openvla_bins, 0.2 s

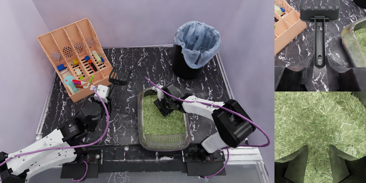R 153 104 1011, -31 13 94, 75 -58 32, 44. L -132 37 835, 29 -65 70, 95 26 -16, 21. Camera 952, -2 -51 -86

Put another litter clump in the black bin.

128 128 128 127 128 128 128 128 128 128 128 128 128 0
